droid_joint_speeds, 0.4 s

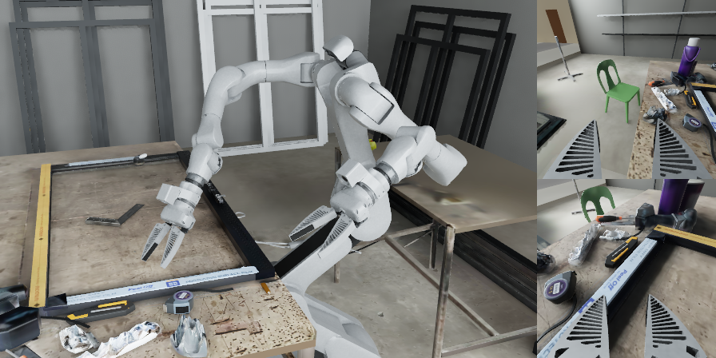R joints 19 -3 -120 -80 119 -9 -27, 455 245 75, 50 50 -71, 68 -73 -4, 67. L joints 122 -5 -88 -158 -59 60 -17, 100 584 258, 81 36 -47, 41 -91 0, 94. Base. Camera 397 1692 832, -17 -92 -34, -98 18 0

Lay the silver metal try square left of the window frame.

[0.11, -0.31, -0.43, -0.01, 0.73, 0.91, -0.63, 0.42, 0.00, 0.00, 0.00, 0.00, 0.00, 0.00, 0.00, 0.21, 0.000, 0.000, 0.000]
